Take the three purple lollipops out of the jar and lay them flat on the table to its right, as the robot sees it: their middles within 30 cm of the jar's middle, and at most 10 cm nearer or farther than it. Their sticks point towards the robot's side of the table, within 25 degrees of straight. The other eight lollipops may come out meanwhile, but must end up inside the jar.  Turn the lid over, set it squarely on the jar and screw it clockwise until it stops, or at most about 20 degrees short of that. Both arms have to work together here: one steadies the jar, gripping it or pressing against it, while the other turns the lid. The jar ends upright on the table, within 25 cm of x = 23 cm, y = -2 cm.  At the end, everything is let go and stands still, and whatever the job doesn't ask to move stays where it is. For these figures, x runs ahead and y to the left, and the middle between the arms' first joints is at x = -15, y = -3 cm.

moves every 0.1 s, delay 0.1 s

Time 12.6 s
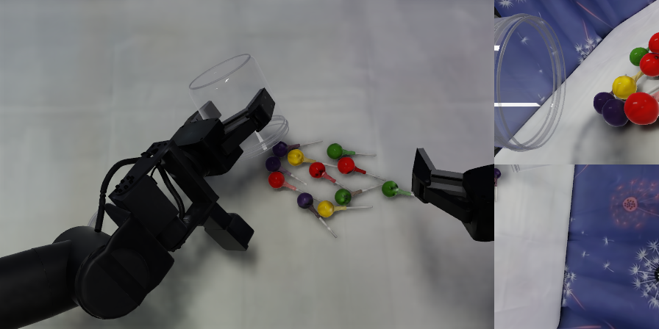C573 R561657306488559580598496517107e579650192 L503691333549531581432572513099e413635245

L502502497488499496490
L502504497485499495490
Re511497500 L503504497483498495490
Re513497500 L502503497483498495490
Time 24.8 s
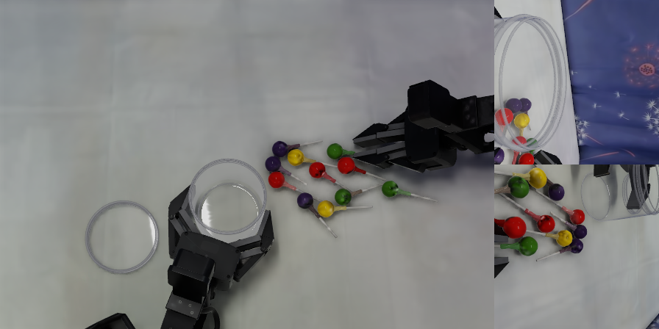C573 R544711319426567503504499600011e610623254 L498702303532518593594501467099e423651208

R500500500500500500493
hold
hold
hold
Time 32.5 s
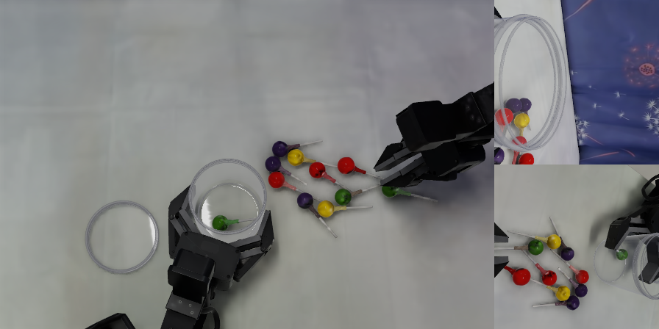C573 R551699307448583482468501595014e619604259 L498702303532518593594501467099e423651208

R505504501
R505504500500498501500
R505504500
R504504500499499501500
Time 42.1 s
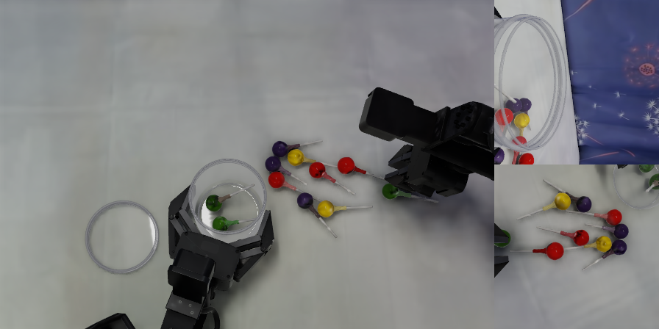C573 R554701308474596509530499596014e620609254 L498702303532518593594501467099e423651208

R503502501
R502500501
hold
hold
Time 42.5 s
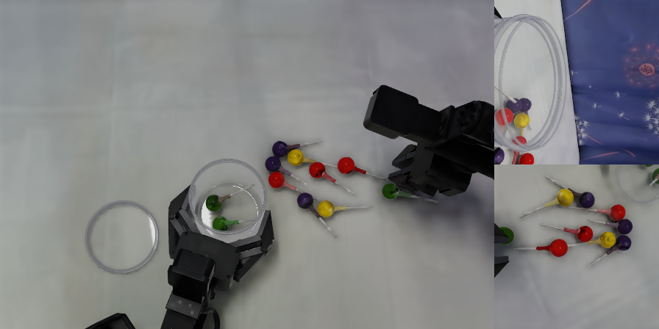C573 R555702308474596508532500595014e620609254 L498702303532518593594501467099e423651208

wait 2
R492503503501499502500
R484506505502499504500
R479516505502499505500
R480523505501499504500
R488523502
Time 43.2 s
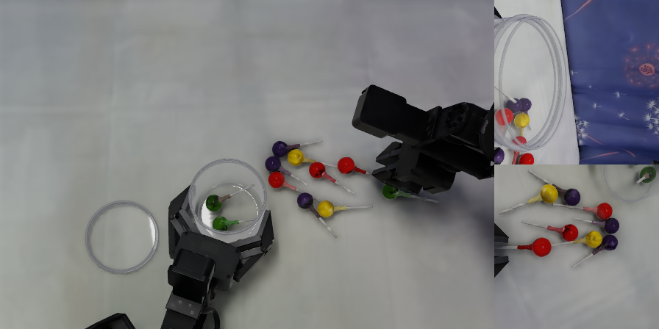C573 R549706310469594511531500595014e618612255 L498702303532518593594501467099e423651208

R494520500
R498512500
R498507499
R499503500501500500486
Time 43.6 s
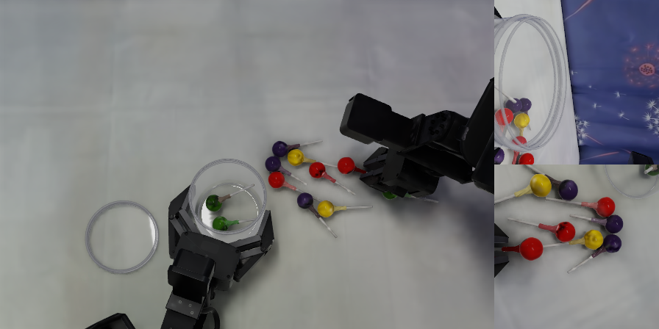C573 R547712311468594510530500595014e615615256 L498702303532518593594501467099e423651208

R499502499501500500486
R499500499500500501493
R499500499
hold
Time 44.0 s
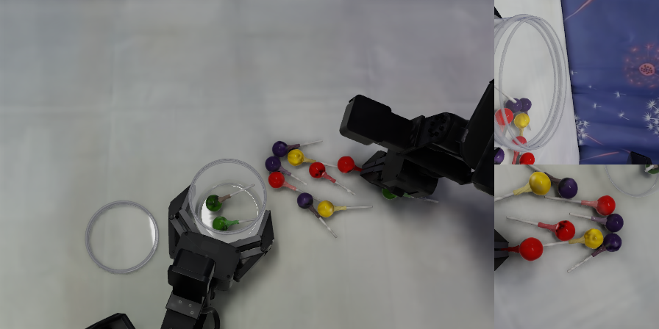C573 R547712311468594511531499595002e615616256 L498702303532518593594501467099e423651208

hold
R499497499
R499493499
R500476500
R500461502
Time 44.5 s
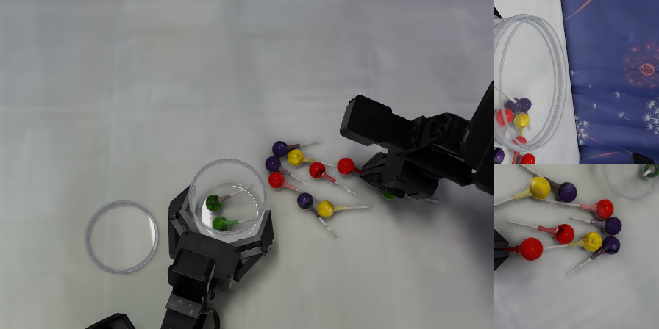C573 R547709309468594510531501595002e616614255 L498702303532518593594501467099e423651208

R499462505
R499470503
R500484501
R500494502e500502498
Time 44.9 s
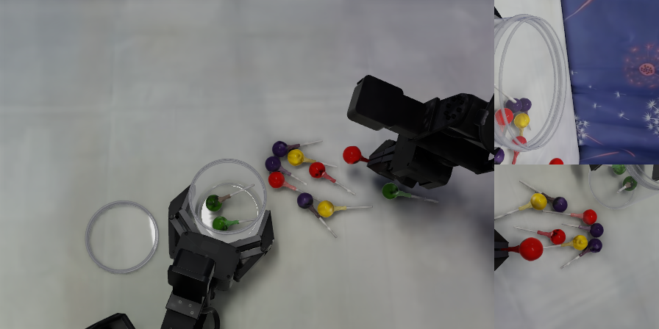C573 R547697311467594511531500595002e619610255 L498702303532518593594501467099e423651208

Re499504498
R498500499
R498500499
R498500499
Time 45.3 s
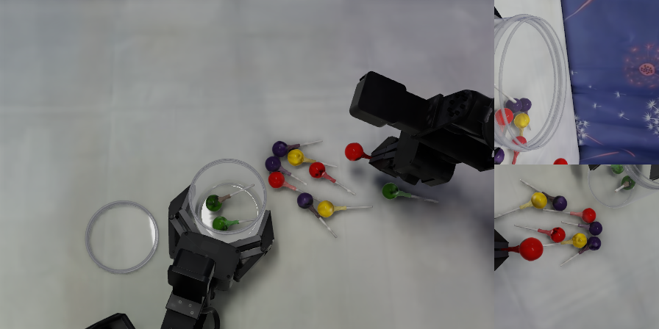C573 R547697311467594511531500595002e619610255 L498702303532518593594501467099e423651208

hold
hold
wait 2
R491495498502496499498
R483489497504493498498
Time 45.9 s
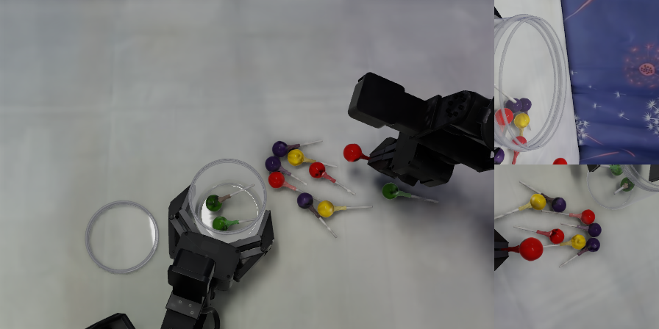C573 R547697310468594511530499595002e619610255 L498702303532518593594501467099e423651208

R474484495505490498498
R471482494506489498498
R471483494506489498498
R471483494507489498498
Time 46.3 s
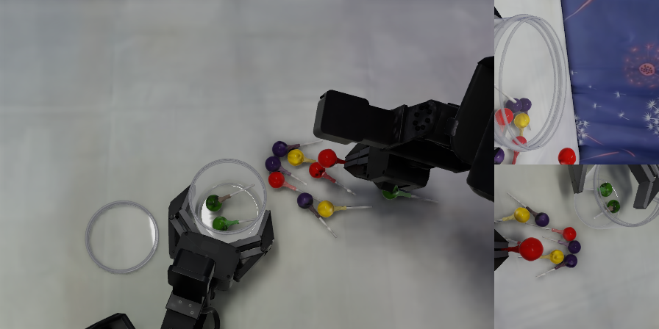C573 R537691308469594513517492598002e616610259 L498702303532518593594501467099e423651208

R470481494507488498498
R471482494506488498498
R470485494506488497498
R468487493507488497498
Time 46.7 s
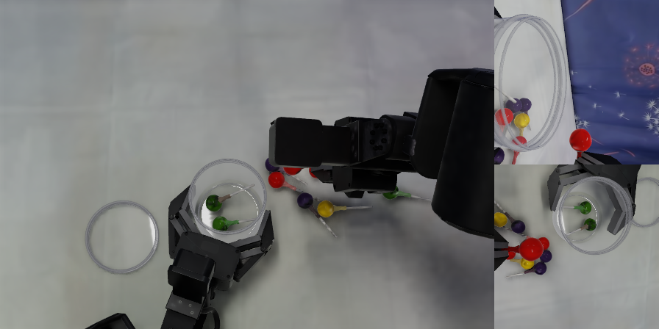C573 R524684305470594518498481598002e610609265 L498702303532518593594501467099e423651208

R470488492506489498498
R470494493506489498498
R467498493506488497498
R468499491505489497498
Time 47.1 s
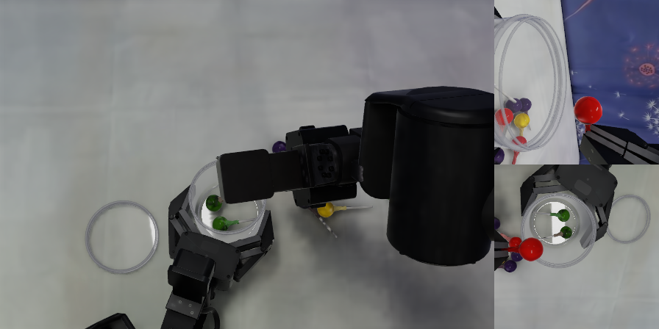C573 R512681302469593521483473595002e602609271 L498702303532518593594501467099e423651208

R471503493504490495498
R473507495502490492498
R484513497497494488498
R496517502494498484498
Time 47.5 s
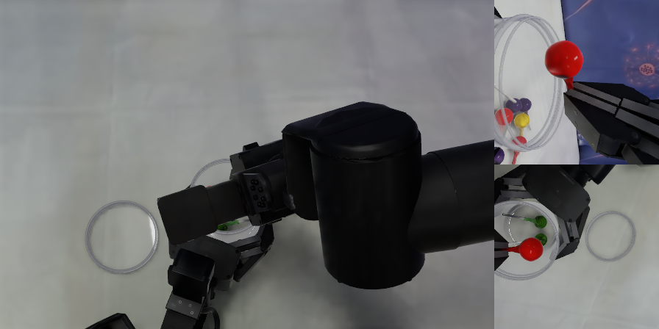C573 R501683298475595519468473591002e588608279 L498702303532518593594501467099e423651208

R501522503492500483498
R500524504492500483498
R501527504493501484498
R501527504494500486498
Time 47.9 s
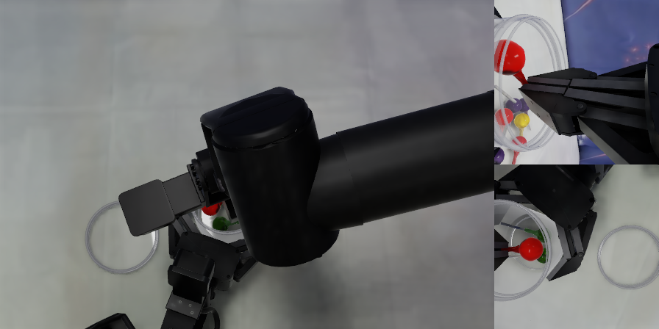C573 R500692298498600508462492592002e571605285 L498702303532518593594501467099e423651208

R501521503496500492498
R501515503499500497498
R502505501500500499514
R501497500500500499508
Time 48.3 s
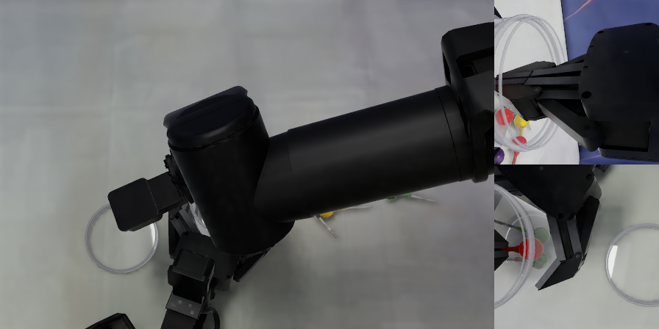C573 R500700298508600503462500592004e562605285 L498702303532518593594501467099e423651208

R500479501501500502505
R499465501503500505500
R500462504506501510500
R499465503508500515500
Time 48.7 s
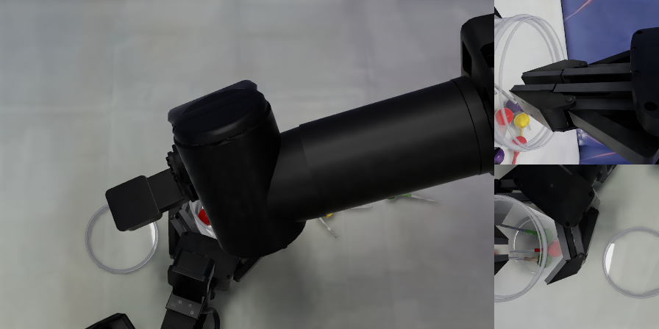C573 R500690298503600507462495592010e567603286 L498702303532518593594501467099e423651208

R510472500506501514500
R519478499504502512500
R529490499501503508504
R534498498499503504500
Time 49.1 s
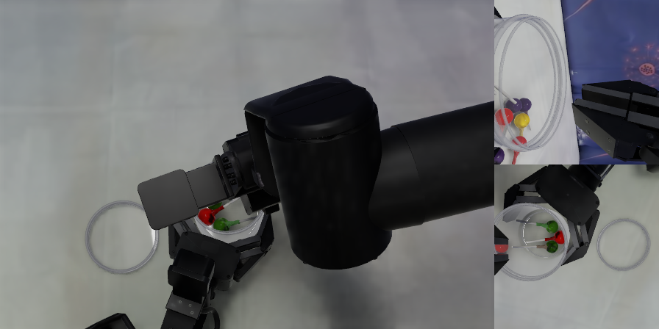C573 R506680299483598514466481592011e586602282 L498702303532518593594501467099e423651208

R537502499498503502500
R535508499497504503500
R535514500496505503500
R535518499495506503500
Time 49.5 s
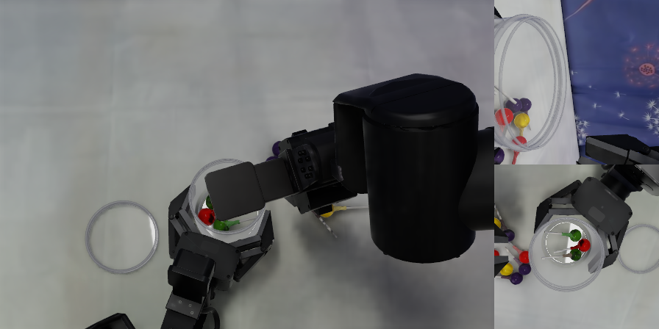C573 R518681299480597512471483594013e600601276 L498702303532518593594501467099e423651208

R534521499494507504500
R534522500494507504500
R534523499494507504500
R522515499496505502500
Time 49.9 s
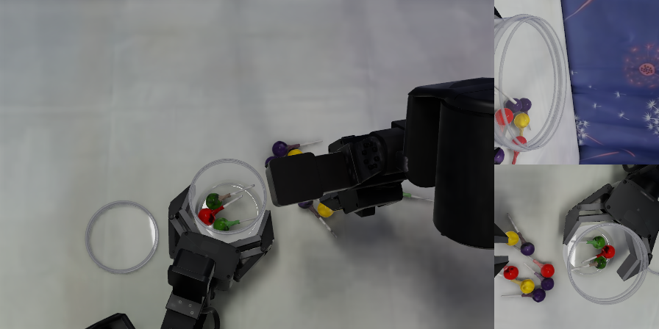C573 R530689299475597506479489597013e612602267 L498702303532518593594501467099e423651208

R522515499496505501500
R522515499496505503500
R526517500496506502500
R520514498496504502500
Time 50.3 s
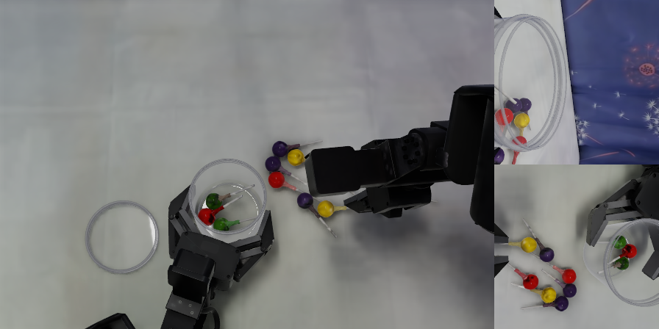C573 R539695299471596503486493599013e617602262 L498702303532518593594501467099e423651208

R516511498496503502500
R514509499497503501500
R512507500498503501500
R509506499
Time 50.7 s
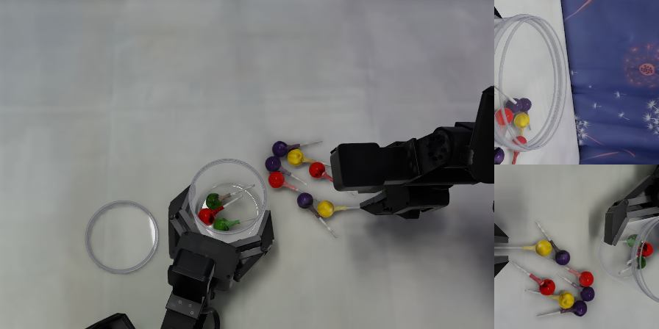C573 R544699299469595500490497599013e620602258 L498702303532518593594501467099e423651208

R509505499499502500500
R507505500499501501500
R508505500498502501500
R509505499
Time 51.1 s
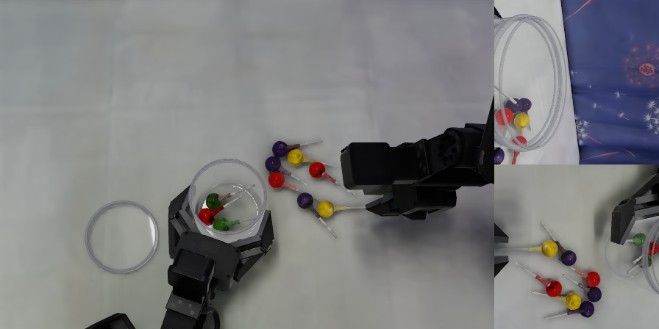C573 R546701298468595499492498600013e621602257 L498702303532518593594501467099e423651208

R507504500
R504502500
R503501500
R503501500
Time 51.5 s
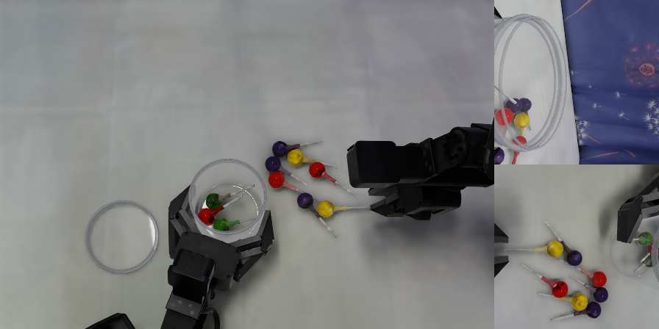C573 R548702298467595498493499600013e621603256 L498702303532518593594501467099e423651208

R503501500
R502501500
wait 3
R492503500
R484506500
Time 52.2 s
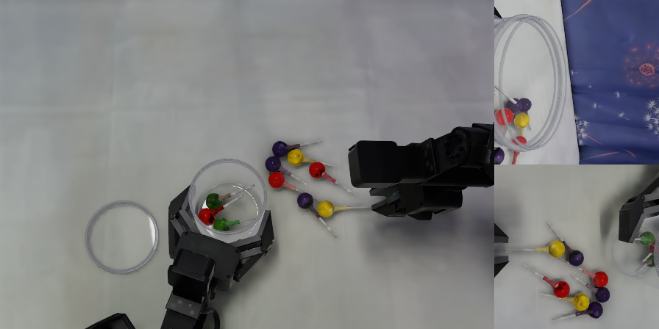C573 R548702298468595498493500600013e621603257 L498702303532518593594501467099e423651208

R478514500500499501500
R478522500
R486522499
R493518498
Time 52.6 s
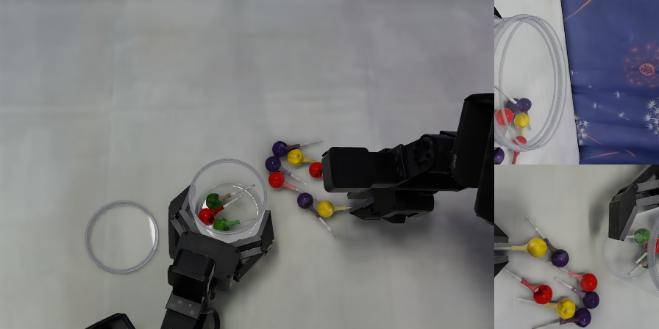C573 R541708298467594498493500600013e616607260 L498702303532518593594501467099e423651208

R499511500
R498506500
R498502501500499500486
R498501500500499500486
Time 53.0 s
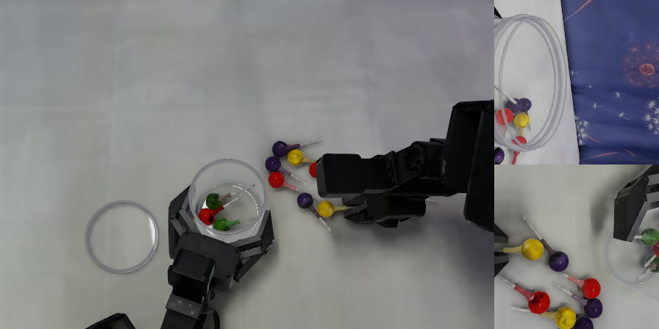C573 R540712298467595498493500600010e614610261 L498702303532518593594501467099e423651208

R498500501500499500494
hold
hold
hold
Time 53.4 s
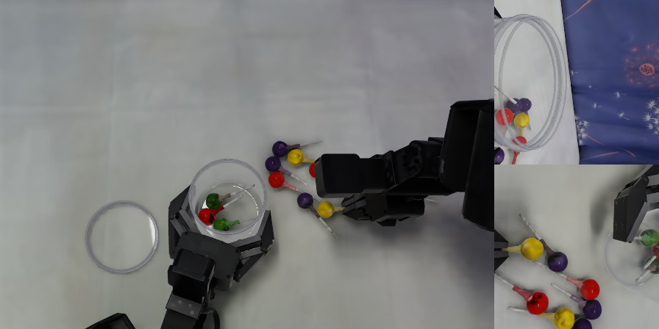C573 R540713298468595497492500600003e614610261 L498702303532518593594501467099e423651208

R499496500
R499493500
R500476501
R500461501500501501498
R499461504
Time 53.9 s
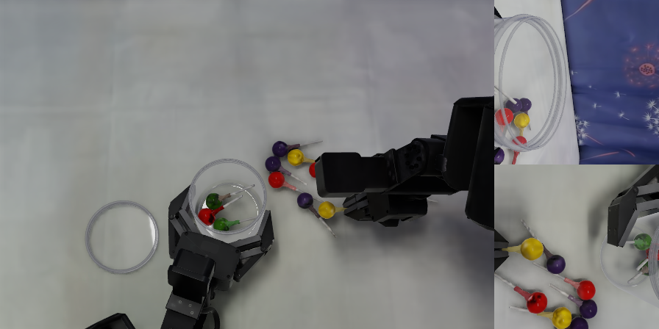C573 R540707297468595496492501600003e615608261 L498702303532518593594501467099e423651208

R499470502501500502498
R499484501e505497495
R500494501
hold
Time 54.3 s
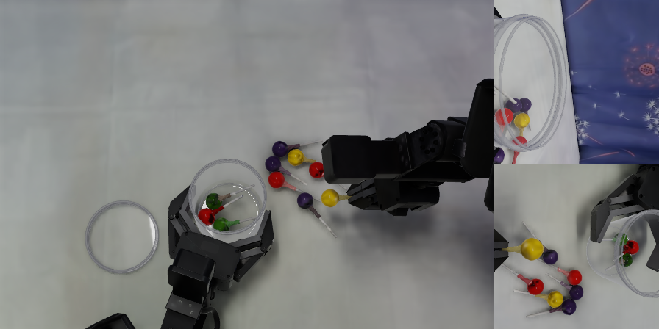C573 R539697298466594498492500600003e619604259 L498702303532518593594501467099e423651208

hold
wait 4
R495496500499504500498
R490492500497507501498
R479485500496512503498
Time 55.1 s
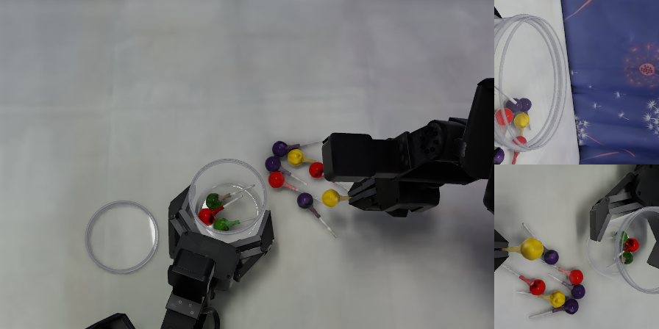C573 R539696298466594497496502600003e618604259 L498702303532518593594501467099e423651208

R474481500495516503498
R471478499494517503498
R471478500494517503498
R471478501495517503498
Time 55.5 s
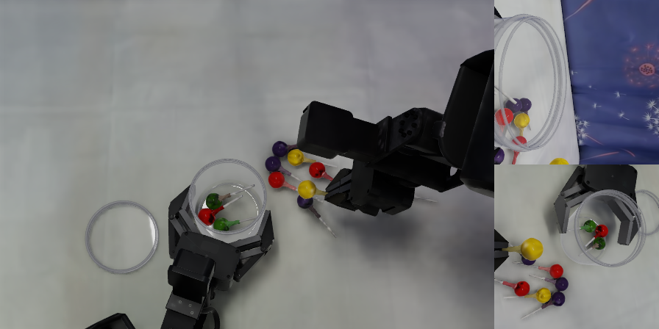C573 R528688297462593498523512597003e613609262 L498702303532518593594501467099e423651208

R472479501495518503498
R471483501494518504498
R470488501493518504498
R468494500493518503498
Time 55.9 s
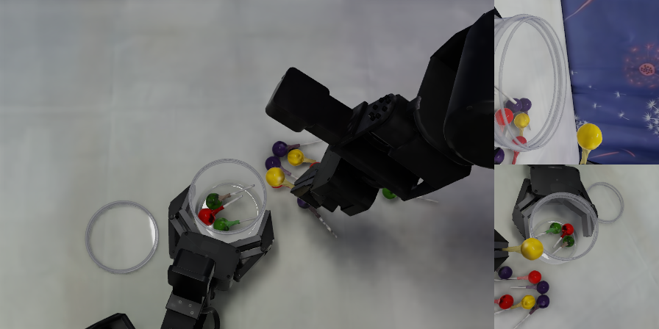C573 R518681296459591500544519588003e607616264 L498702303532518593594501467099e423651208

R467499499493518503498
R466501498493518504498e483514502
R467502498493518503498e485512500
R474504498494514500498
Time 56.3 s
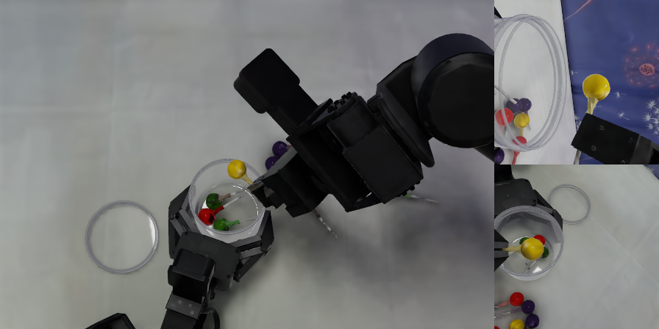C573 R505680296456590503565529571003e599624264 L498702303532518593594501467099e423651208

R479506497494511498498
R489509499494506493498
R495512498493501490498
R498513501494500489498
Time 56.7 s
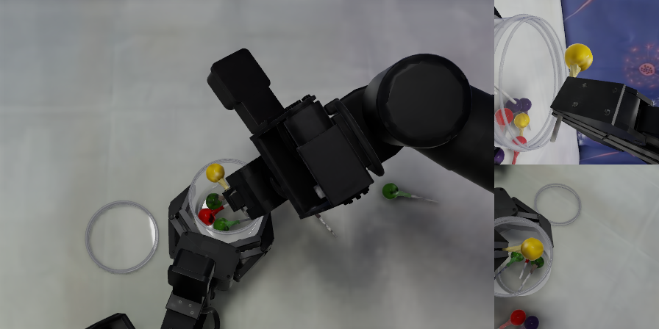C573 R499683295462593501575530559003e591626266 L498702303532518593594501467099e423651208

R499515502494500488498
R499520501493500486498
R499524502492500484498
R499526501493500486498
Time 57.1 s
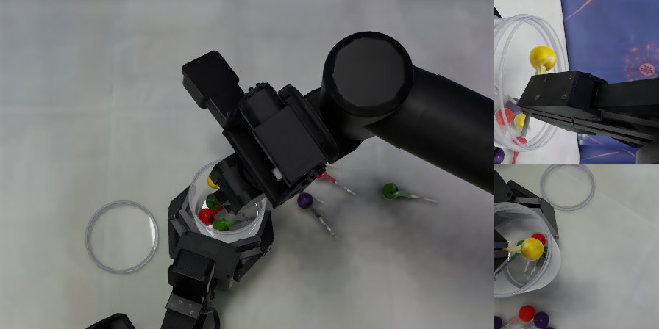C573 R499690295481598491580521556003e580625272 L498702303532518593594501467099e423651208

R499525502494500489498
R499517501497500494514
R498509502499500498508
R499497501500500499505e500491506
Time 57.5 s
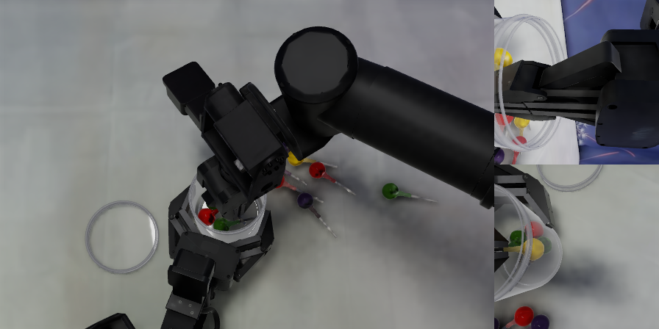C573 R498699295493599485582514555007e570623275 L498702303532518593594501467099e423651208

R500487501e505488508
R501472503504499505500
R500464503506500509500
R500463502507501513500
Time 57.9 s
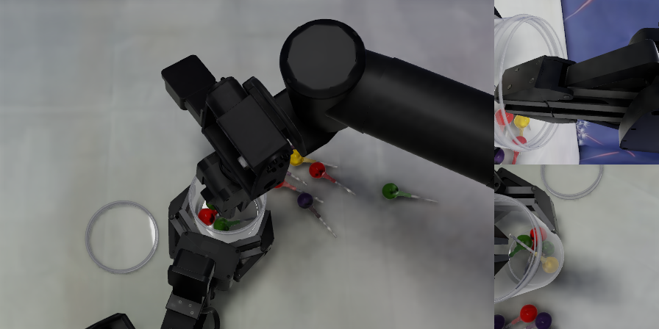C573 R498692295489599487581516556010e574621276 L498702303532518593594501467099e423651208

R500467500508500516500
R516478496507500511504
R529486492505500505500
R525493493503500502500
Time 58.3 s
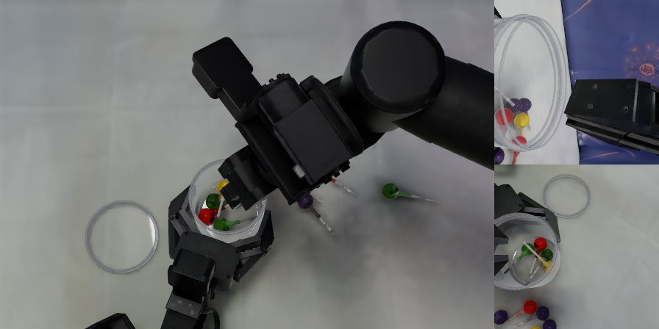C573 R502680295472596497578524558012e590620272 L498702303532518593594501467099e423651208

R525498493503500501500
R530501491503499500500
R535503490503499498500
R530512492505499497500
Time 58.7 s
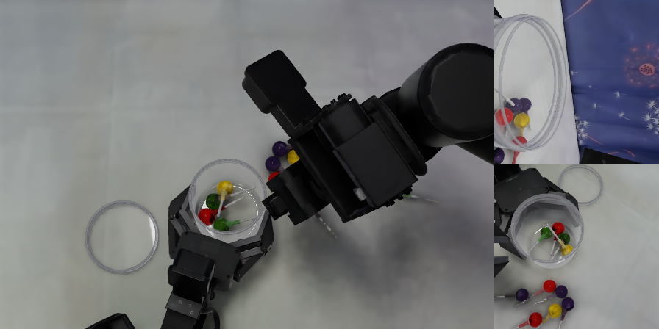C573 R514679292472596501577522560014e602619265 L498702303532518593594501467099e423651208

R526522493507499497500
R523526491507499497500
R521526491506499497500
R517524492505499498500
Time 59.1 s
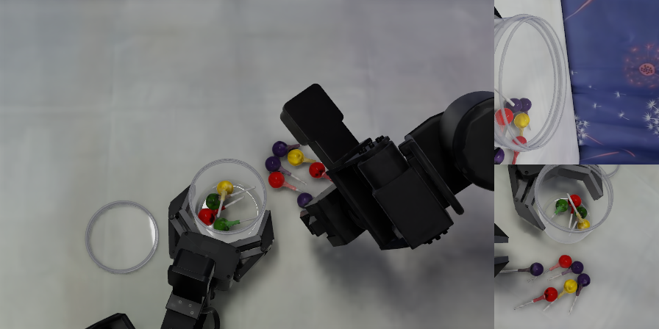C573 R526689290476596512577511563014e610620257 L498702303532518593594501467099e423651208

R514521494505500498500
R512517495504500498500
R509514494503499499500
R507511496502499499500
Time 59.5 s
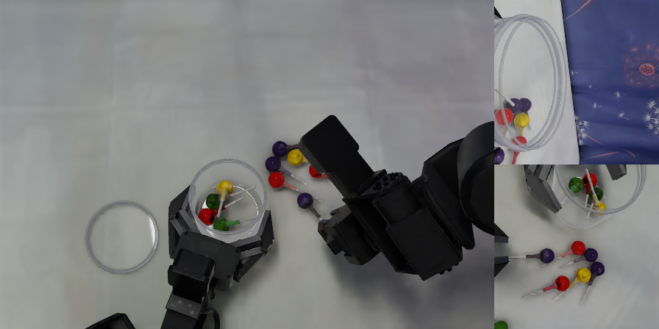C573 R532697289478596519576504565014e614621251 L498702303532518593594501467099e423651208

R505509496501500499500
R504507498502500499500
R504506497
R503506497
